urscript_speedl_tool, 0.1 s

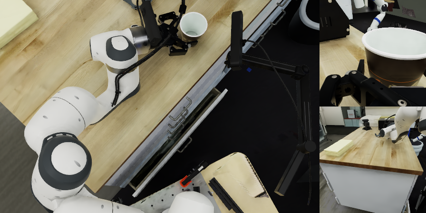R 113 956 518, 95 16 27, 27 0 -96, 88. Camera 1207, 0 97 26, 100 0 0

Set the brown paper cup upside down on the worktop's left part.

speedl(in_tool([0.002, -0.001, 0.017, 0.00, 0.00, 0.00]), a=5)
rq_move(1)
